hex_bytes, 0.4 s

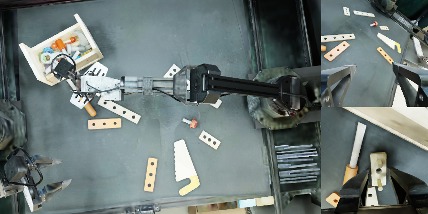R -223 1084 163, -16 98 12, 56 -1 83, 29. L -263 901 -98, 83 49 27, 49 -43 -76, 61. Camera 1097, 0 100 9, 100 0 0

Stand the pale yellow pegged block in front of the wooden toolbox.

80480B8017EE8088101B7800800800800800800000
